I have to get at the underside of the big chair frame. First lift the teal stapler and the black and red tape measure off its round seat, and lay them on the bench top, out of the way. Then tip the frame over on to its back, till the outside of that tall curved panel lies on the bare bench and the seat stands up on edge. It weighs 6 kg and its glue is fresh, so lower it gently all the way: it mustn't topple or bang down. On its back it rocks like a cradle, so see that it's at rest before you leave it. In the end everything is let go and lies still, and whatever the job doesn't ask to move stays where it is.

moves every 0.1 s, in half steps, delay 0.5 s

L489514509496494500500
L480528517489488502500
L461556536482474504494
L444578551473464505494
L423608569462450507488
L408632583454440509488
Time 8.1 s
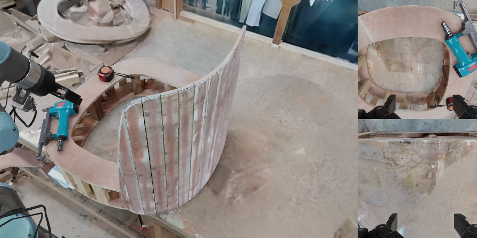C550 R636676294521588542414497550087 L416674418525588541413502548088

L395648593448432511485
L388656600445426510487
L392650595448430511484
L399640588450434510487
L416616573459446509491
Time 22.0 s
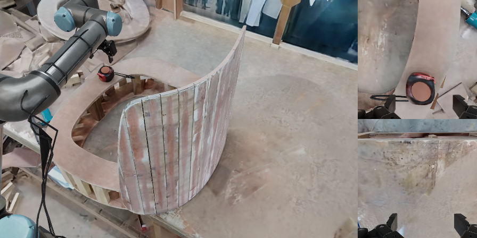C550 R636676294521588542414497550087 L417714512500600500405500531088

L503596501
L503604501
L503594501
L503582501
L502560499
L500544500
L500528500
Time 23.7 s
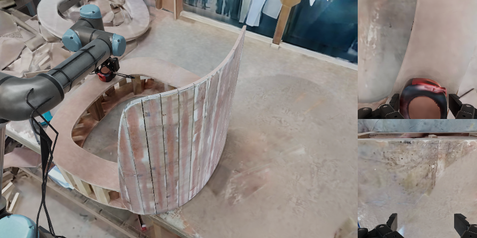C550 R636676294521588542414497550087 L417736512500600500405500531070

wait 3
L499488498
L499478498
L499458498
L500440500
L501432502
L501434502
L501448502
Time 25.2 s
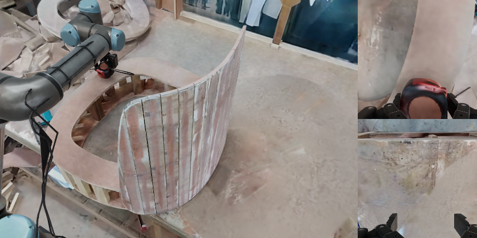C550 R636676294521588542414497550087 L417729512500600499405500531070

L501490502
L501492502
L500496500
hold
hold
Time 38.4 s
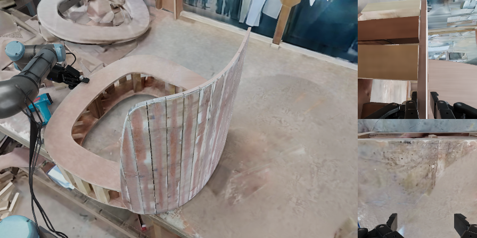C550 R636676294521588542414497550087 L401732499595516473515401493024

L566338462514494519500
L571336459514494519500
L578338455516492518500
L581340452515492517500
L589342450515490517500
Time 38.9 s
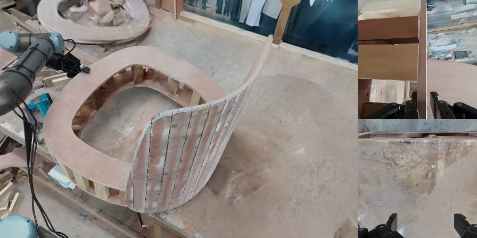C550 R636676294521588542414497550087 L407712495593526475524404488024

L592346448515488517500
L597350445518488517500
L602354444518488517500
L607358441519488519500
L610362439520488518500
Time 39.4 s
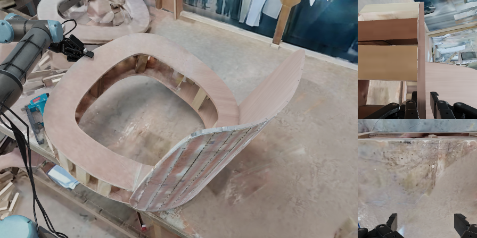C550 R636676294521588542414497550087 L418688489591537481534408481024

L614366437521488520500
L617372435521488520500
L622376434523488521500
L625380432523486521500
L630386432525486522500
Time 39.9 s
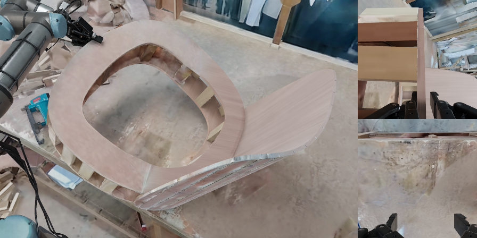C550 R636676294521588542414497550087 L433665481587547490544414476024

L633388430525486522500
L636394428527486521500
L638398427527488521500
L641404425528488518500
L643408424528488518500
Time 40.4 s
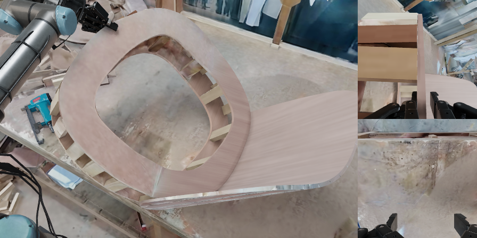C550 R636676294521588542414497550087 L451646471582558501555422469024

L645414423528486515500
L647420421528486515500
L649426422529486513500
L653430420529488513500
L654436419528488511500
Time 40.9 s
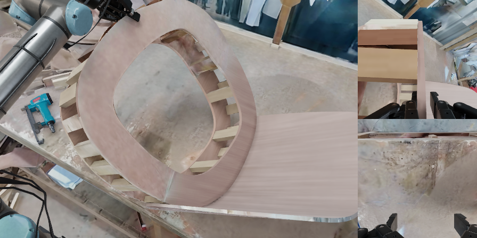C550 R636676294521588542414497550087 L471631460574565515566434463024

L656440418527490509500
L658450417527490509500
L660458416527490509500
L660466416527490509500
L660472416526490508500
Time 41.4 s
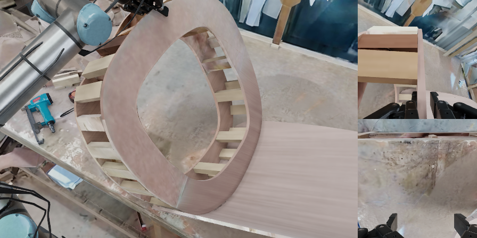C550 R636676294521588542414497550087 L494619448568568529573445459024

L656478418524492509500
L651484421523492507500
L643490426521492508500
L636496431521494508500
L626500434520494509500
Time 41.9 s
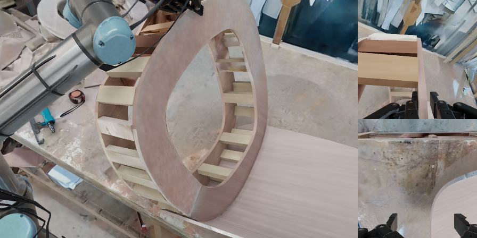C550 R636676294521588542414497550087 L517611435563566542577455455024

L618504439517494508500
L609506445517496508500
L601508450514496508500
L592510455514496508500
L584512460511496507500
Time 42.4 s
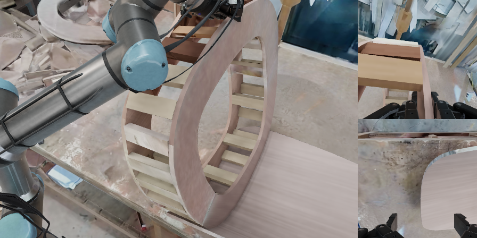C550 R636676294521588542414497550087 L538609423559563551580463453024

L574512464511496507500
L567512468510496505500
L559512473509498506500
L554512476507498507500
L548512480506498506500
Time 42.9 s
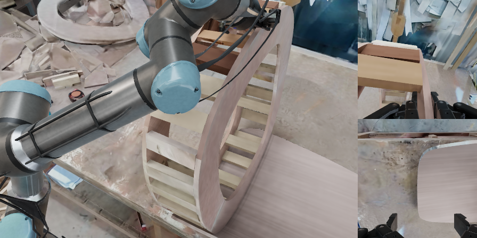C550 R636676294521588542414497550087 L554609415556561556582470451024

L545512482506498506500
L538512486506498506500
L534512486504498507500
L529510489503498505500
L525510491503498505500
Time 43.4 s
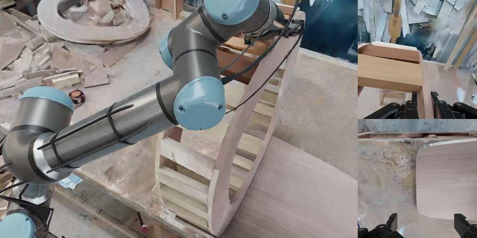C550 R636676294521588542414497550087 L563610409554561559583474451024

L522510494503498505507
L520510495502498503507
L517508497504498502512
L516508499504498502512
L515506498504498502514
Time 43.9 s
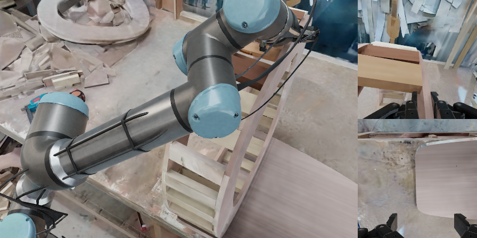C550 R636676294521588542414497550087 L568611406552561560584478450024

L512506500502498503511
L512506500501498502517
L512510497501500502515
L511510498501500502511
L509510499501500502508
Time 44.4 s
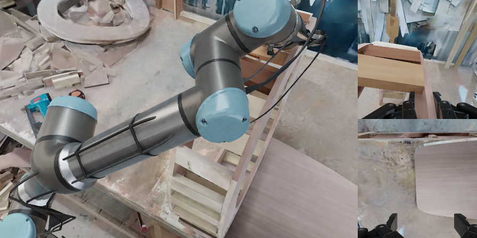C550 R636676294521588542414497550087 L570612405551561561584479450034

L507508500
L508508502
L506508501
L504506502
L503504501
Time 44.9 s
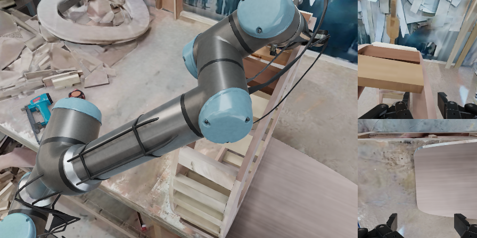C550 R636676294521588542414497550087 L571612405550561561585480450051

hold
hold
hold
hold
hold
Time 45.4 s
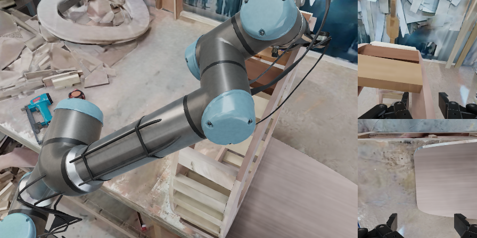C550 R636676294521588542414497550087 L572612405550561562585481451050

L494492494
L491488489498500497500
L482478478
L473468472496500493500
L464458461496500493500
L457452454495500491500
L447446444495500491515
L436444438496500493515
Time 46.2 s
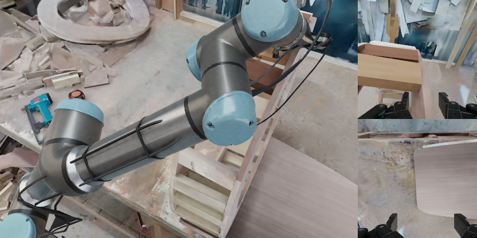C550 R636676294521588542414497550087 L571612404550561561585480451050

L430446435497500495535
L424448434498500497535
L430458444498500497529
L437464452499500498523
L456476466499500498513
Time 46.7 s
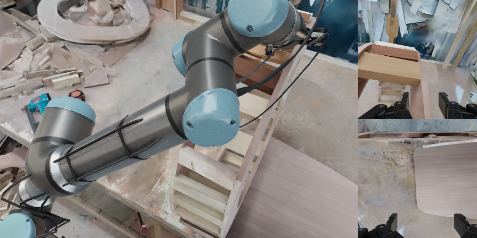C550 R636676294521588542414497550087 L566606398553560560584476451050

L471484480
L484492489
L491496496
L494498499
L496498500
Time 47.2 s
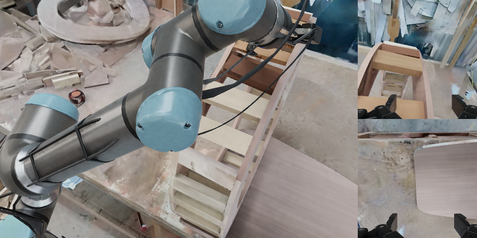C550 R636676294521588542414497550087 L556599389554560559583474451087

hold
hold
hold
hold
hold
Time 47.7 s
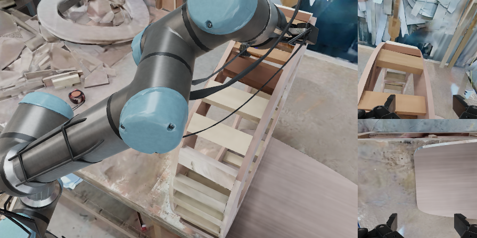C550 R636676294521588542414497550087 L554598387554560559583473451088

hold
hold
hold
hold
hold
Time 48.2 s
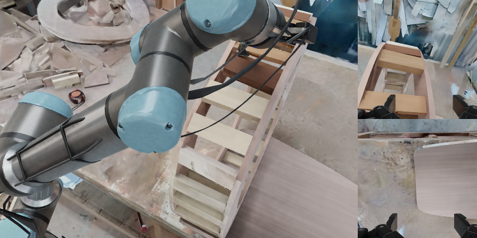C550 R636676294521588542414497550087 L554598388554560559583473451088

hold
hold
hold
hold
hold
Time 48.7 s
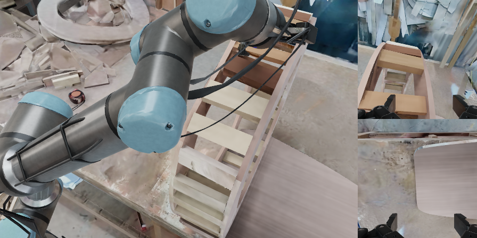C550 R636676294521588542414497550087 L554598388554560559583473451088

done
